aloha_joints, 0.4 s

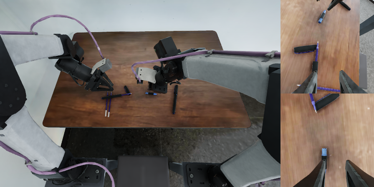R joints 27 106 66 -29 -17 -56, 336 -21 62, 17 42 -89, 99 -9 15, 26. L joints 4 114 75 -68 48 77, 310 148 96, -14 -76 -64, -87 -21 44, 28. Camera 53 1 555, 44 4 -90, 4 -100 -3
[0.076, 1.984, 1.307, -1.187, 0.841, 1.352, 0.32, 0.473, 1.851, 1.151, -0.501, -0.298, -0.984, 0.29]

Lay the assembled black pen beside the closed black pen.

[0.021, 1.837, 1.062, -0.796, 0.747, 1.323, 0.32, 0.425, 1.902, 1.170, -0.544, -0.452, -0.982, 0.30]
